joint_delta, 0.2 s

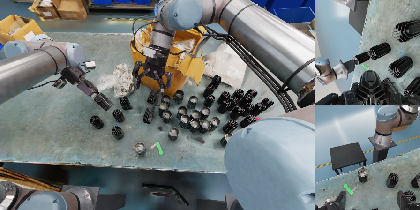R joints 110 -67 72 -64 -63 36, 402 64 267, -59 26 -77, 40 92 1, 87. L joints 88 -75 102 -80 -134 71, 419 281 190, -46 -68 -57, 62 21 -76, 48. Camera 72 -1 750, 50 4 -87, 5 -100 -2

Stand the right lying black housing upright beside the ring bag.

R439319675376361375482 L364395642129816132460
